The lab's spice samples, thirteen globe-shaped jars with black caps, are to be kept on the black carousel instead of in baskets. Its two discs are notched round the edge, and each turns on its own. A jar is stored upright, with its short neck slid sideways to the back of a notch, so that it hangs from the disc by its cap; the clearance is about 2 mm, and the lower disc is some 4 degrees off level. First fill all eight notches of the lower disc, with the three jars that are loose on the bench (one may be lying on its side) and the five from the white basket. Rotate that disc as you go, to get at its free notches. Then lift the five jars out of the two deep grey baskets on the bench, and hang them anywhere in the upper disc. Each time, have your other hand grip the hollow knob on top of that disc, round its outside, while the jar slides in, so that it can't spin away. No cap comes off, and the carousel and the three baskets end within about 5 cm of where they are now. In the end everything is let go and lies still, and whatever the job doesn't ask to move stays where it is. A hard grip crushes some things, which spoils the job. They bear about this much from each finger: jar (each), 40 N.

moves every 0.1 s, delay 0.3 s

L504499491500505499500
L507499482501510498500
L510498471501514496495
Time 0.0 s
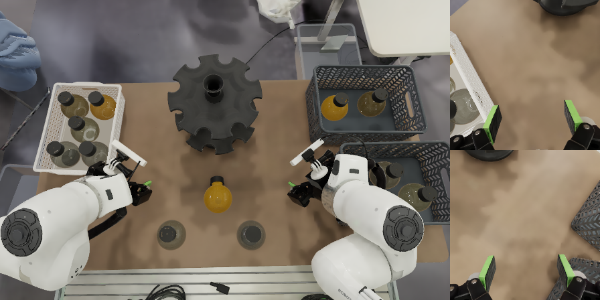C572 R554692297481587546578485561085e602578177 L442688296519586547587508451085e394580170

L511498468501515496495
L513498468500516496493
L512498469500517496500
L511497469500517495494
L512498467500517495500
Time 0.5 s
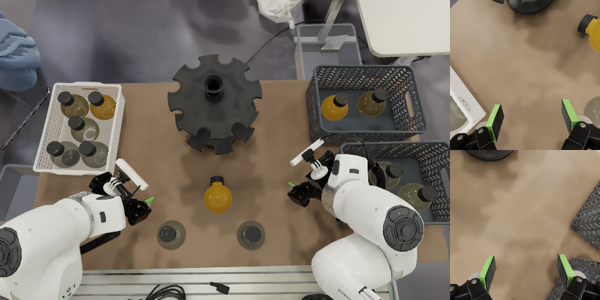C572 R554692297481587546578485561085e602578177 L446688284531585543575506434079e384582165

L513498467500518496494
L512498471500517496500
L507498482500510497500
L505499485500508498500
L506500485500509499500
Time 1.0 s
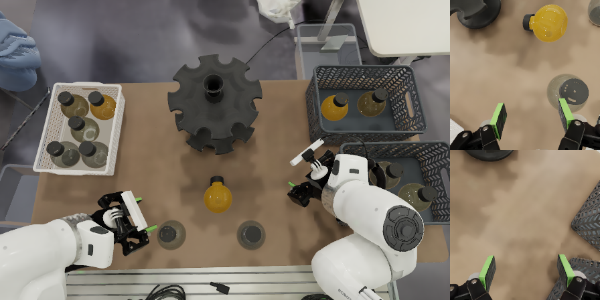C572 R554692297481587546578485561085e602578177 L453687268548582530551502414070e367588159

L506498484500509498500
L504498488500507498500
L502500492500504499500
L503500493500504499495
L503500493500505499495
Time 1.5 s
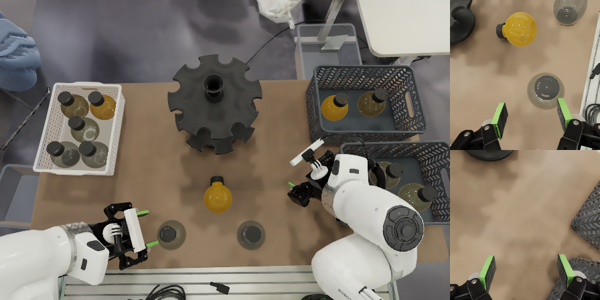C572 R554692297481587546578485561085e602578177 L456686261555580522536501407069e358592158

L503499492500505498500
L502499493500504499500
L503499492500504499500e497503497
L502500494500503499500
L501499497
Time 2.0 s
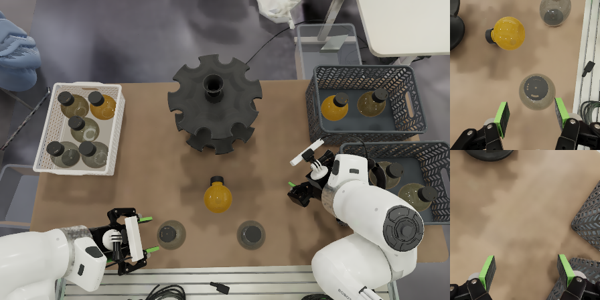C572 R554692297481587546578485561085e602578177 L458686257558579518529500404064e355595158

hold
hold
hold
hold
L505506502
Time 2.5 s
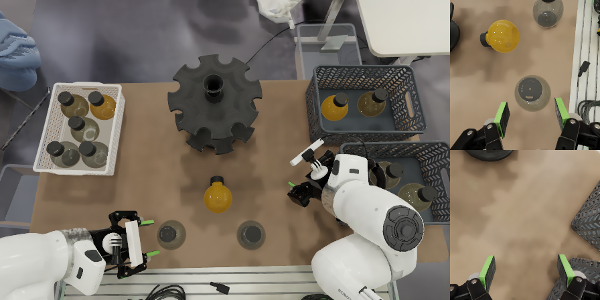C572 R554692297481587546578485561085e602578177 L458685255560579516526500403064e355595158

L510511504
L515517506
L517517507
L512512506
L508507504
L505504502
L504505502
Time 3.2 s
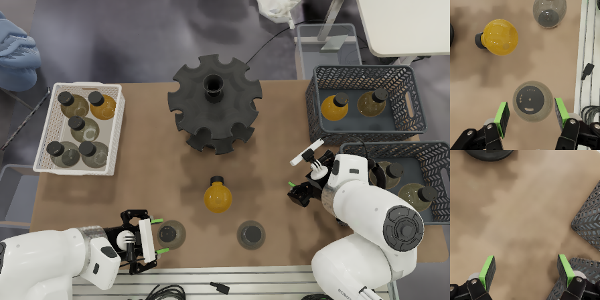C572 R554692297481587546578485561085e602578177 L463692257560579516526500403064e358591168

L504504502500500501468
L502502502500500501468
L501500502500500500471
L500500501500500500480
L501500500500500500489
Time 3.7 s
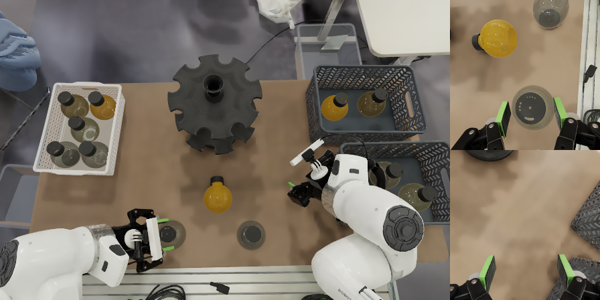C572 R554692297481587546578485561085e602578177 L466694258559579516526500403056e360590173

L501500500500500500491
L501490502500499500491
L500480504500498500491
L499478516500493500490
L498486527500489500490
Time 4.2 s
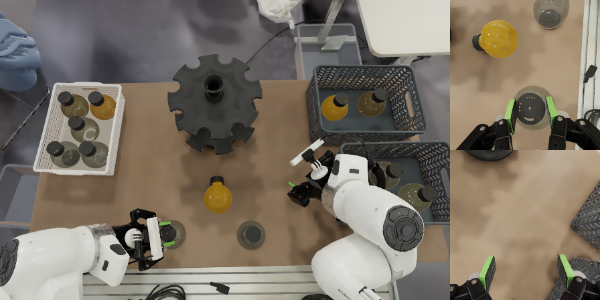C572 R554692297481587546578485561085e602578177 L466694258559579516526500403041e360589173

L501496534501487501490
L503500535501486501490e534485516
L502501535501486501490
L501501535501487501490
L500500536501487501490
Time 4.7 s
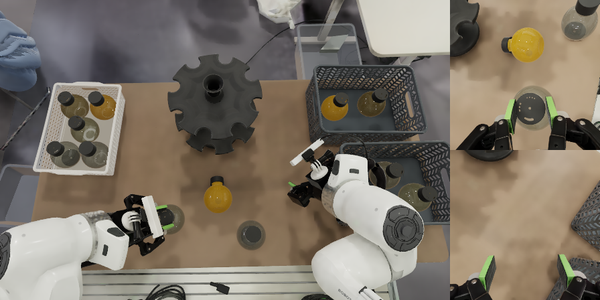C572 R554692297481587546578485561085e602578177 L465687270556579526542500409041e366587172

L501500535501487500490
L501501534501487500490
L501500535501488500490
L501500536501488501490
L501500536501488501490
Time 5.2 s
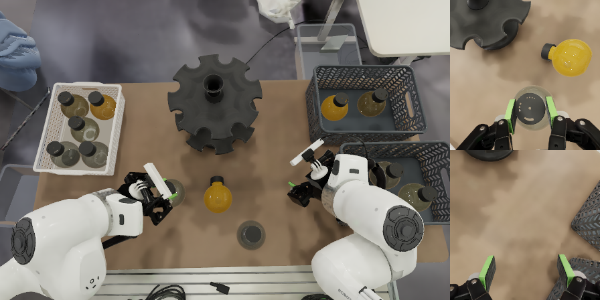C572 R554692297481587546578485561085e602578177 L465687287547579540563502422041e383582181

L501501535501487501490
L500500533501488500490
L500500521500493500490
L500499517500495500490
L500499516500494500490
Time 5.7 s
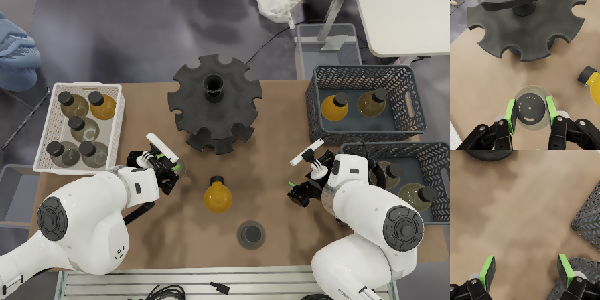C572 R554692297481587546578485561085e602578177 L464688305536578550578504438041e398581189

L500500519501494501490
L501501516501495501490
L501499509
L500499507500498500490
L500500507500498500490
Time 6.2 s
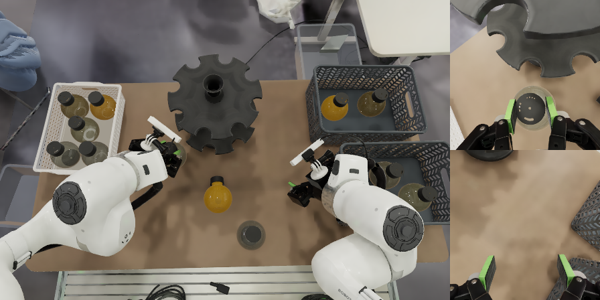C572 R554692297481587546578485561085e602578177 L464688314530578554585504447041e405582193

L500500509500497500490
L500500509
L500500508500498500490
L500500507500498500490
L500500505
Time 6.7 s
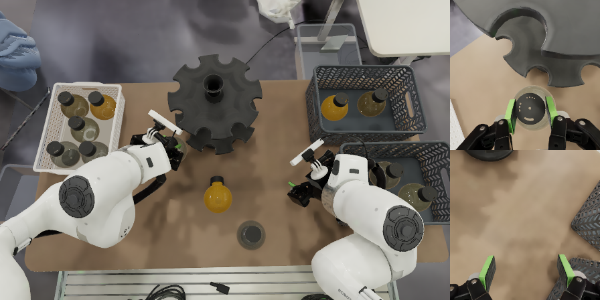C572 R554692297481587546578485561085e602578177 L464688318528578556587504451041e407583196

L500499502
hold
hold
hold
hold
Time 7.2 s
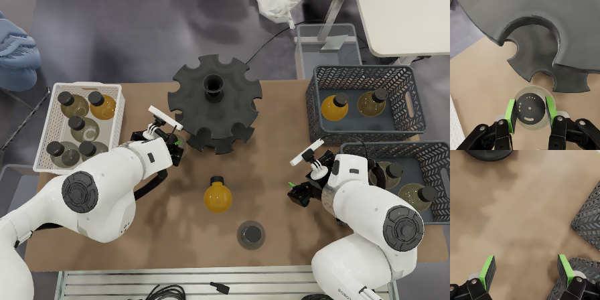C572 R554692297481587546578485561085e602578177 L464688320527578556588504453041e408583197

L504499502501500501490
L507500504
L510501507
L512502508500501500490
L513501508
L511500508
L508500507500501501490
L508500506
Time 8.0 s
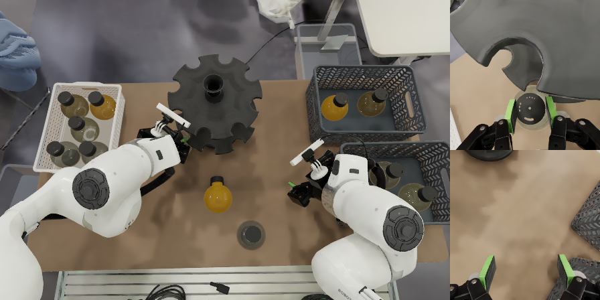C572 R554692297481587546578485561085e602578177 L469688323527578557588505452041e411584199

L507501505
L506501505
L501500506
L498500508
L495499509
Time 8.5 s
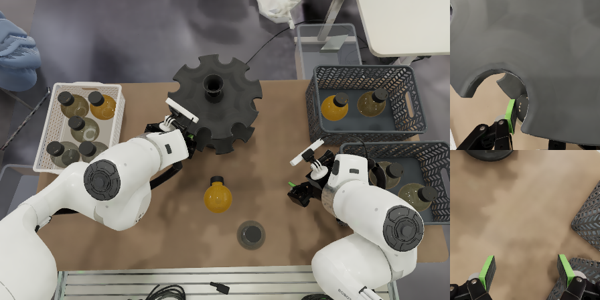C572 R554692297481587546578485561085e602578177 L473688326527578556587506451041e414586202

L497500508500499500490
L498500507
L499500506
L498500506
L498500507500499499490
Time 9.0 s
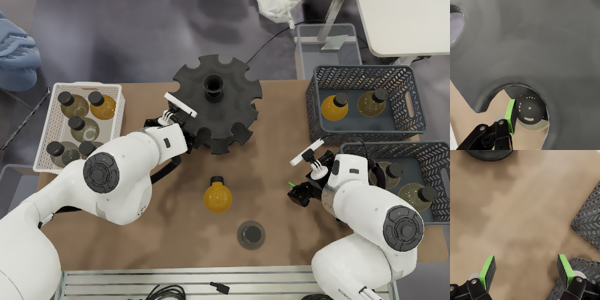C572 R554692297481587546578485561085e602578177 L471688329526578557587506452041e414586203

L498500506
L500500504
hold
hold
hold
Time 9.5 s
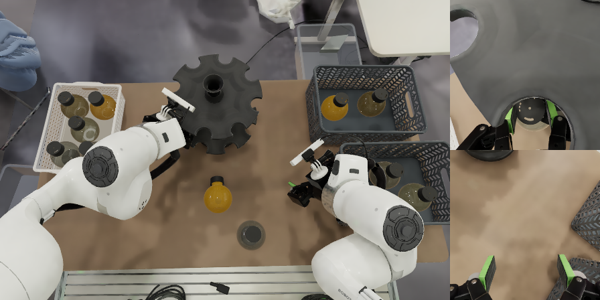C572 R554692297481587546578485561085e602578177 L470688332526578557588505453041e415587205

L501500501500500500523
L500500500500500500523
L500500500500500500523
L499501499500500500515
L493494493500499500506
L488487487
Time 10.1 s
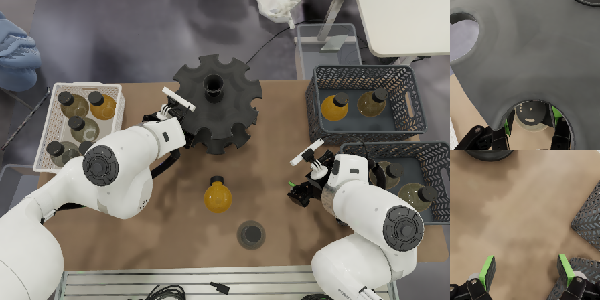C572 R554692297481587546578485561085e602578177 L471688332526578557588505453054e415587204

L486481477
L487482472
L500490469500502500500
L510497468501504499500
L518502468501505499500
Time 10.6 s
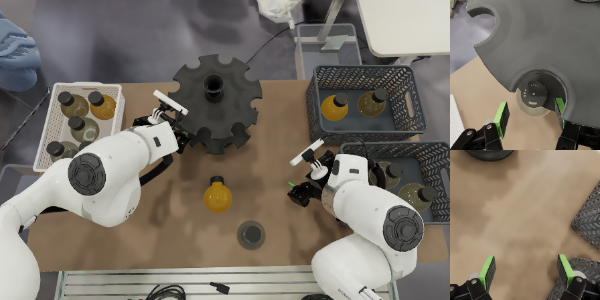C572 R554692297481587546578485561085e602578177 L467683326526578557588505453065e410584199

L518503470501505499500
L518501471500504499500
L519501471501505498500
L519502470501505498500
L517503471501505499500
